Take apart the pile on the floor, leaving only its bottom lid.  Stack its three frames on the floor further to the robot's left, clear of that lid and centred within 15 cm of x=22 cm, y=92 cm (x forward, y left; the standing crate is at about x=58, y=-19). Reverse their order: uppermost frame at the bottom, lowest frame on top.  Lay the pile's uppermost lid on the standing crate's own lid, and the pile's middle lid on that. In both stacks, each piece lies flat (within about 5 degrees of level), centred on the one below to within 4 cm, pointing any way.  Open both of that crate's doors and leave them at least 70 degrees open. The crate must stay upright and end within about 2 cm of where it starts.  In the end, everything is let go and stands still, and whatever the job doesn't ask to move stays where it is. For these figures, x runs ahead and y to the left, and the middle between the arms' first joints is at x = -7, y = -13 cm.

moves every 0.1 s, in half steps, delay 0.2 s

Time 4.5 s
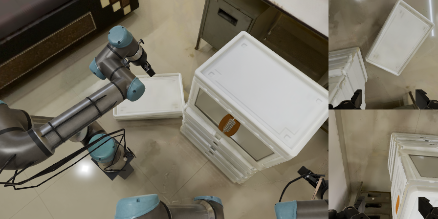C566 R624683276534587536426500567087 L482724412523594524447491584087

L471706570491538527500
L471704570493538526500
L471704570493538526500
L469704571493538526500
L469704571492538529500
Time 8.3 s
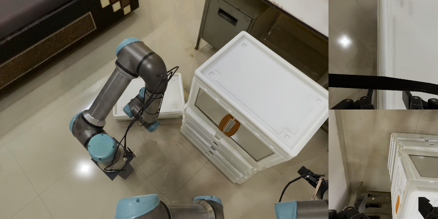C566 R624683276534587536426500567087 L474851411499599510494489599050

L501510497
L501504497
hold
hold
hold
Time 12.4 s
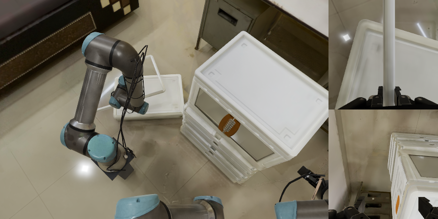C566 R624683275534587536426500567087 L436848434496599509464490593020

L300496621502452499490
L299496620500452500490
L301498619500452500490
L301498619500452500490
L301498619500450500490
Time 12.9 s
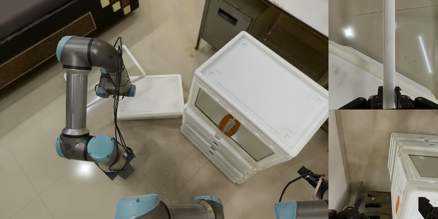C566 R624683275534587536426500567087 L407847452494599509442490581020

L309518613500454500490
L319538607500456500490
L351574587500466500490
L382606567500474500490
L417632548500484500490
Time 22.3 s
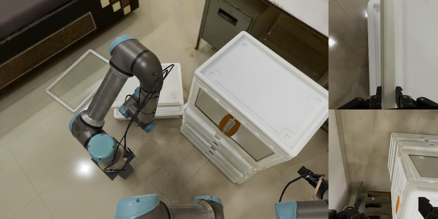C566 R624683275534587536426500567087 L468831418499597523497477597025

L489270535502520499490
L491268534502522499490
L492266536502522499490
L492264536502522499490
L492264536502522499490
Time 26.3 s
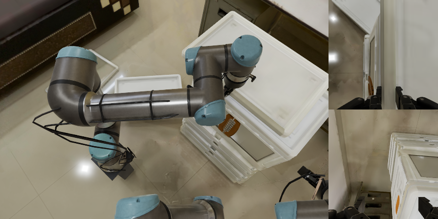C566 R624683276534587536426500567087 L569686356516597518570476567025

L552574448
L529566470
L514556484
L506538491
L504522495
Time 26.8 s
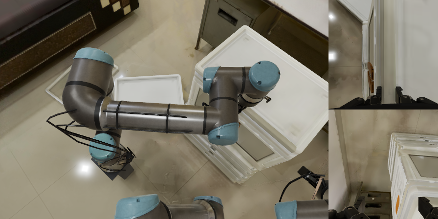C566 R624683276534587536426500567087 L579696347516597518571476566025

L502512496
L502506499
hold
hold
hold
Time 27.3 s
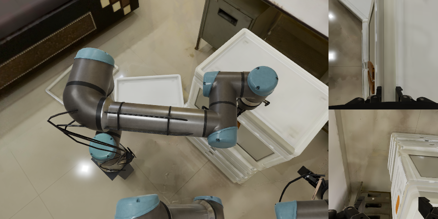C566 R624683276534587536426500567087 L579699347517597518571475566025

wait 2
L499498498500500500521
L499498498500500500521
L498486497500500500525
L495474496500500500525
L483446499500500500518
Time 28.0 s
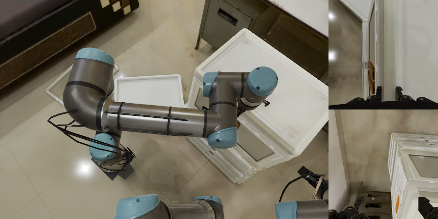C566 R624683276534587536426500567087 L579699347517597518571476566031

L471422502
L433426533497494499500
L400440558497492499500
L366462591497486499500
L341480612497484499500
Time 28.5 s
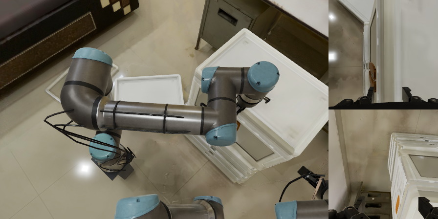C566 R624683276534587536426500567087 L574691348516597518570476567050

L328492625498482501500
L321498632497482502500
L316502635497482502500
L314504636497482502500
L312504637496482500500
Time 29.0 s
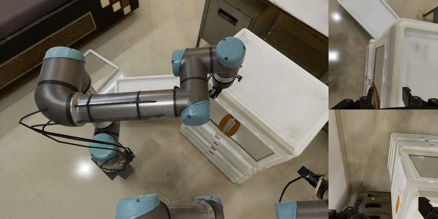C566 R624683276534587536426500567087 L550689366514597518564477573050

L312504637497480499500
L311512636497480499500
L313518634497480499500
L315534631497478499500
L319548629496476500500
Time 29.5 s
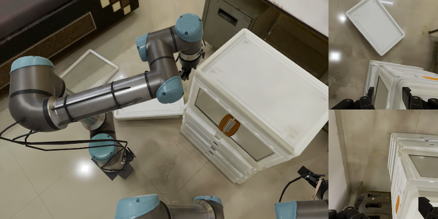C566 R624683276534587536426500567087 L522690387512598517556479580050

L326576622496474500500
L332598616496474500500
L346626602496472500500
L361650590496472500500
L382674572496470500500
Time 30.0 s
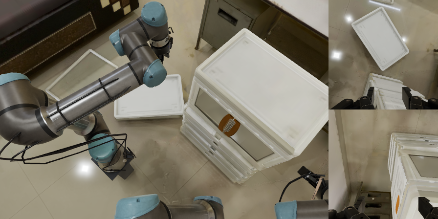C566 R624683276534587536426500567087 L496700406509598517545481587050

L401692557496470500500
L424708541497472502500
L441716526497472502500
L458722512497472502500
L469726503496474500500
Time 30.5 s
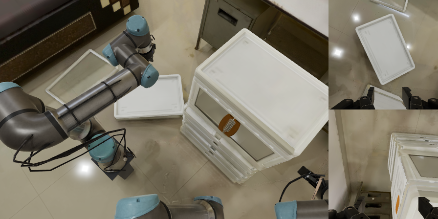C566 R624683276534587536426500567087 L481728416507599516532483593050

L476728499496474500500
L480728494496474500500
L483728492496474500500
L485728491496474500500
L485728491496476500500
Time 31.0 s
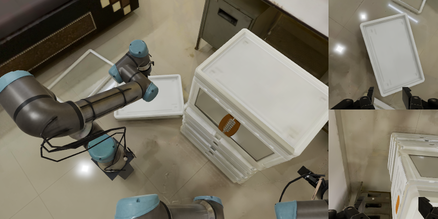C566 R624683276534587536426500567087 L477762416504599514519485597050

L485728491497476502500
L485728491497476502500
L485728491497476502500
L485728491497476502500
L485730491496478500500
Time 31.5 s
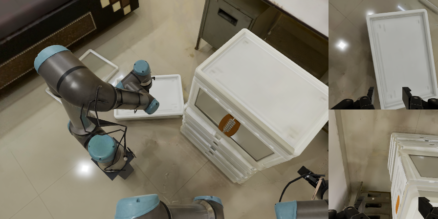C566 R624683276534587536426500567087 L476797415501599513506487599050

L487724491496482500500
L489718493497484499500
L492710495498488501500
L493706497500490500500
L493694497500494500500
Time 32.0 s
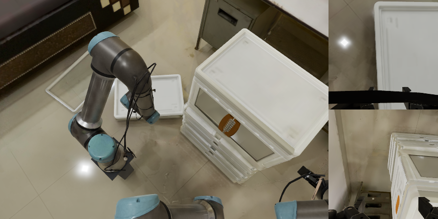C566 R624683276534587536426500567087 L474831414500599511496489599050

L496682498
L496648498
L497616499
L497576499
L498544501
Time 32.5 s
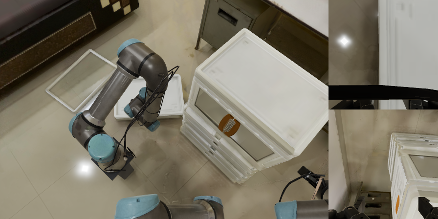C566 R624683276534587536426500567087 L474858414499599510494489599050

L500524500
L501512502
L501506502
hold
hold
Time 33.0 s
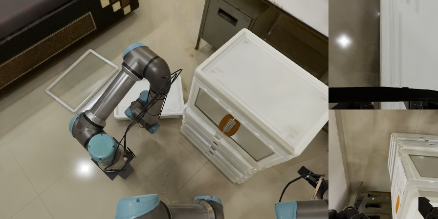C566 R624683276534587536426500567087 L474863414499599511494489599050

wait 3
L500506500
L500514500
L500532500
L499546498
L499550498
L499548498
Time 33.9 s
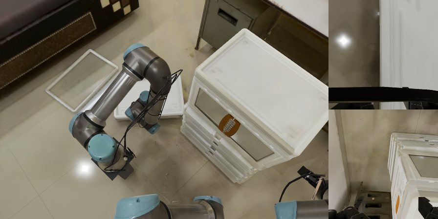C566 R624683276534587536426500567087 L474866414500599511494489599050

L500540500
L500532500
L500522500
L500514500
L500508500500500500489
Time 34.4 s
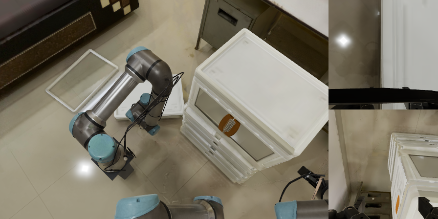C566 R624683275534587536426500567087 L474872414500599511494489599050

L500504500500500500489
L500502500500500500460
L500500500500500500460
L500500500500500500460
L500500500500500500461
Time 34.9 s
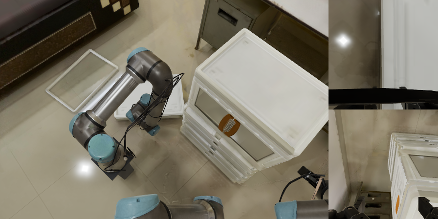C566 R624683275534587536426500567087 L474873414500599511494489599039

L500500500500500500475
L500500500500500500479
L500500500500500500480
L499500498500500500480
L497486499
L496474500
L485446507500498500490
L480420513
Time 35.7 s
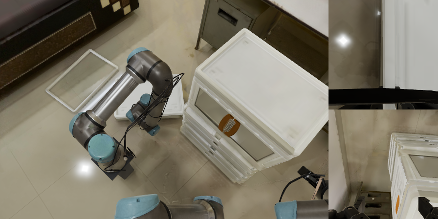C566 R624683275534587536426500567087 L474873414499599511494489599020

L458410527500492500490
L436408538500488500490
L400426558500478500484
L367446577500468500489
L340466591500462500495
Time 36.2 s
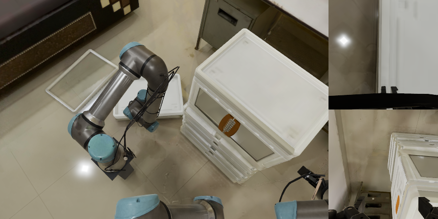C566 R624683275534587536426500567087 L468861418499599511490489599005

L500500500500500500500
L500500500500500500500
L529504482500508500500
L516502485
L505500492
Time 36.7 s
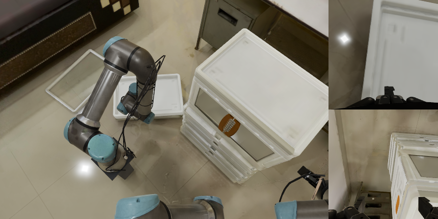C566 R624683275534587536426500567087 L459858423498599511482489598001

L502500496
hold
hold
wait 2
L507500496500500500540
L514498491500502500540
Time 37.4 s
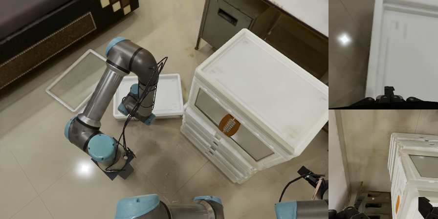C566 R624683275534587536426500567087 L459858422498599510483489598001

L536498478500508500540
L554498466500512500540
L569506456500516500536
L578514451500518500521
L564522459500514500509
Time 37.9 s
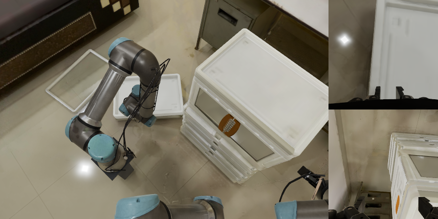C566 R624683275534587536426500567087 L464858420499599510486489599040

L547528470500510500509
L529522482500506500500
L515516490
L510510496
L504504500
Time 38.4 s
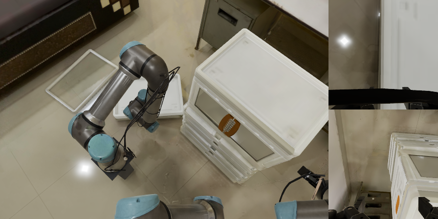C566 R624683275534587536426500567087 L472861414499599510492490599050

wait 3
L502510503
L500520504
L500538507
L499552510
L498556508
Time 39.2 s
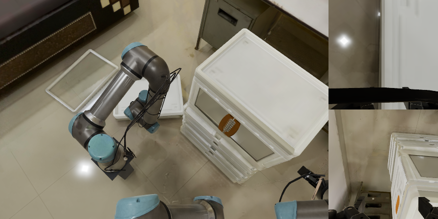C566 R624683275534587536426500567087 L472863414499599511493489599050

L499554506
L499544503
L499536503
L498524501
L498516501
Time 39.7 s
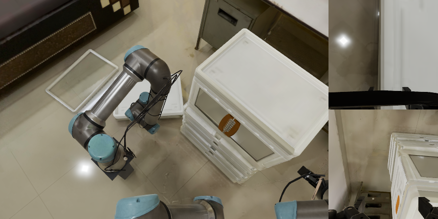C566 R624683275534587536426500567087 L472871415499599511493489599050

L498508501500502500489
L500504500500502500489
L500502500500502500460
L500502500500500500460
L499502498500500500460
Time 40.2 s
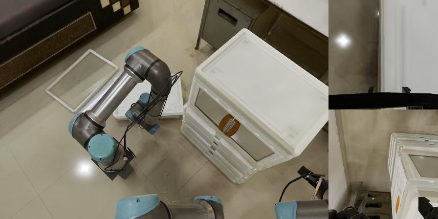C566 R624683275534587536426500567087 L472873416499599511493489599040

L499502498500500500461
L500500500500500500475
L500500500500500500479
L500500500500500500479
L500500500500500500479
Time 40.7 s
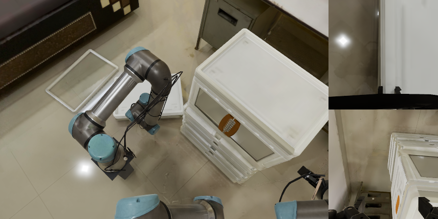C566 R624683275534587536426500567087 L472873416499599511493489599021

L498488501
L497474502
L487446506
L480422513500496500490
L458410527500492500490
L438406537500486500490
L401424557500478500490
L370444575500470500490
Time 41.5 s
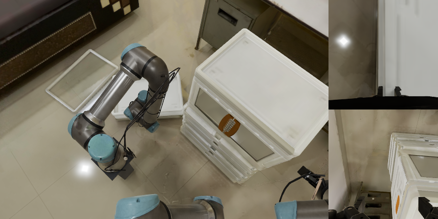C566 R624683275534587536426500567087 L469864417499599510491490599021

L342464590500462500490
L325478601500458500490
L316488609502454499490
L311492609502454499490
L308494612502452499490
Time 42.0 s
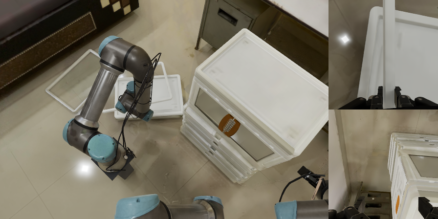C566 R624683275534587536426500567087 L447858430497599510474490596021

L306494613500452500490
L306494613500452500490
L306494613500452500490
L306494613500452500490
L303494612502452499490
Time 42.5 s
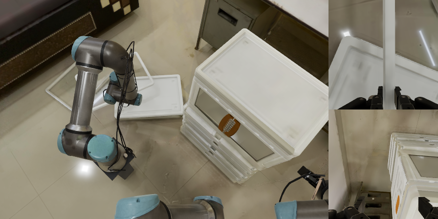C566 R624683275534587536426500567087 L419858446495599509451490587021

L302496610500452500490
L304498609500452500490
L309510606500454500490
L314520603500456500490
L342552588500464500490
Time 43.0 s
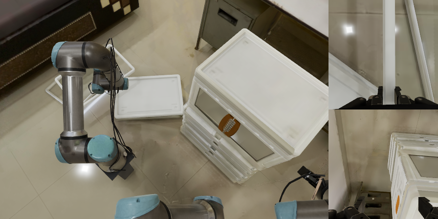C566 R624683275534587536426500567087 L390857463493599507431490572021

L368580572500472500490
L403604552500482500490
L431622537500490500490
L457614522
L474604512
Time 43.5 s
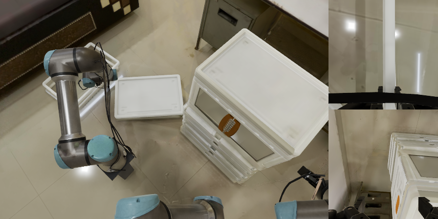C566 R624683276534587536426500567087 L369868475492599506421490560021

L485582507
L492562505
L495540503
L497524502
L498512501
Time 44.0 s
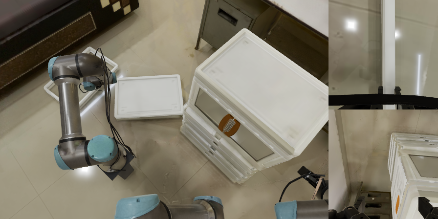C566 R624683276534587536426500567087 L366881476492600506420490559021

L498506501
hold
hold
hold
hold
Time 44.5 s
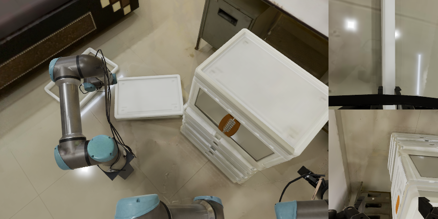C566 R624683276534587536426500567087 L366883476492599506420490559021

hold
L500498500500500500526
L500498500500500500526
L500486500500500500530
L500474500500500500530
L501440502500500500521
L501412502500500500506
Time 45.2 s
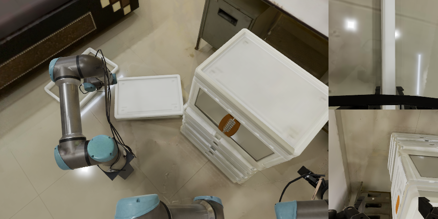C566 R624683276534587536426500567087 L366882476492599506420490559043

L508386497
L515368493501502502500
L545372474501510502500
L573380459503516501500
L613412436504526502500
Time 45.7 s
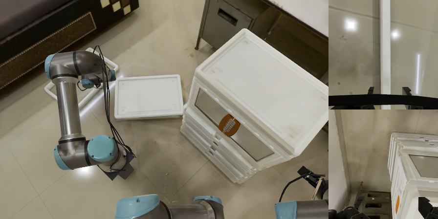C566 R624683276534587536426500567087 L367867476492599506421490560050

L645440418504534502500
L669466405505540504500
L681480398505542504500
L688490393507544503500
L691494391507544503500
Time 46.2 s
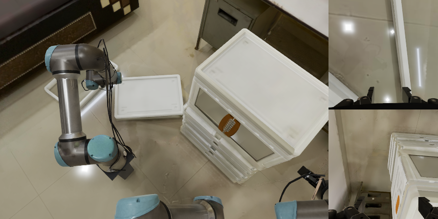C566 R624683276534587536426500567087 L387857465492599509431487571050

L692496388507546503500
L692496388507546503500
L692496388507546503500
L692496388507546503500
L692496388507544503500
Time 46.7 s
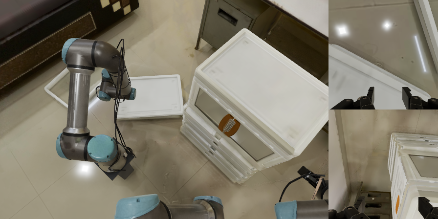C566 R624683276534587536426500567087 L416857449493599515450484585050

L691500387505544504500
L693502386505544504500
L691502387505546504500
L689508388505544504500
L685512388505544504500
